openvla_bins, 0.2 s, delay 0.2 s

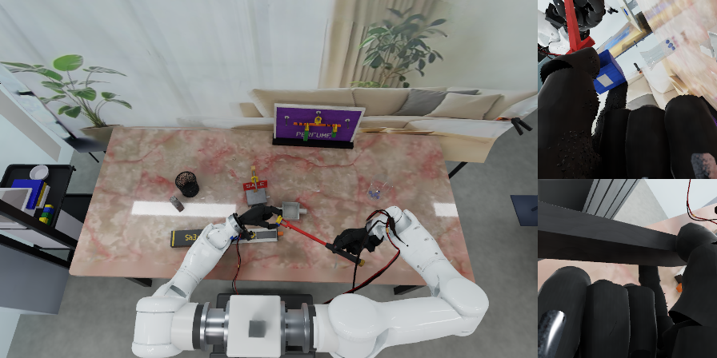R 238 250 1174, -97 21 -15, 3 -47 -88, 24, tips 2 -135 190, 11 -162 183, -26 -133 97, -14 -131 88, 7 -125 77. L 36 160 1240, 89 43 -12, 44 -80 40, 26, tips -43 131 193, -34 153 185, -41 124 94, -31 125 85, -12 122 85. Camera 1326, 0 -45 -89

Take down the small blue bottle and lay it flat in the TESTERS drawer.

128 131 129 127 131 134 0 128 128 128 128 128 128 128 128 128 128 128 128 128 128 128 122 133 131 132 91 134 0 128 128 128 128 128 128 128 128 128 128 128 128 128 128 128
